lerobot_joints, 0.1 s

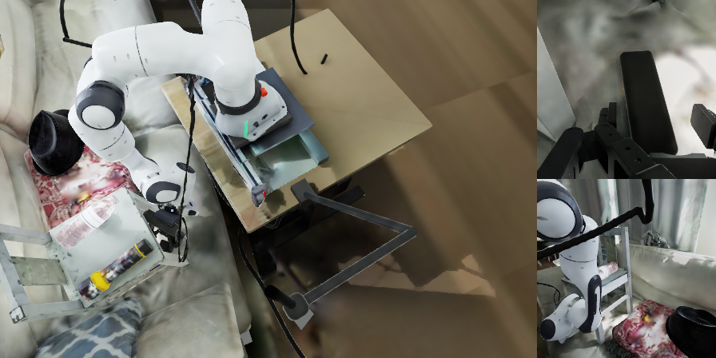R joints -20 91 16 -104 152 133 -32, 429 126 -1, 64 37 -68, 52 -85 2, 67. Camera 243 591 1358, -20 -34 -92, -86 51 0
{"j1.pos": -20.0, "j2.pos": 90.5, "j3.pos": 15.7, "j4.pos": -103.6, "j5.pos": 151.8, "j6.pos": 132.9, "j7.pos": -31.8, "grip.pos": 77}

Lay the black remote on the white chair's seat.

{"j1.pos": -18.6, "j2.pos": 93.5, "j3.pos": 15.3, "j4.pos": -99.9, "j5.pos": 151.9, "j6.pos": 132.6, "j7.pos": -30.8, "grip.pos": 76}
